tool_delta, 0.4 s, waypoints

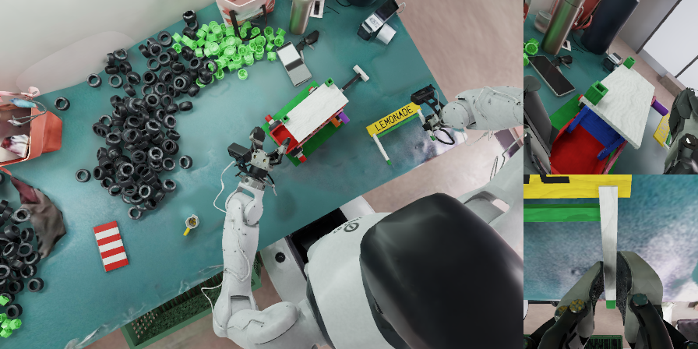R 592 1207 230, -1 100 2, 88 0 48, 9. L 36 1021 169, 37 -11 92, 75 -56 -37, 99. Camera 1265, 0 100 4, 100 0 0

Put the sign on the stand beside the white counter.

R567470366502542490491 L500500500500500500501
